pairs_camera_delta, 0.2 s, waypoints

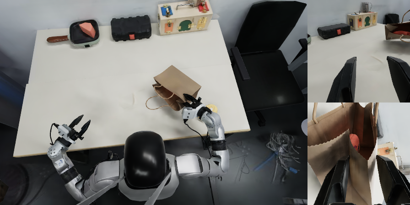R 146 -20 912, -61 -55 56, 13 -78 -62, 31. L -303 75 841, 59 -75 30, 81 54 -24, 36. Camera 976, -1 -38 -93

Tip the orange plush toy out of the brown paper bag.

R: position x=+39 y=-7 z=+12 rotation rx=+8.9 ry=+15.8 rz=+3.6 grip=-31 | L: position x=+0 y=+0 z=+0 grip=+1
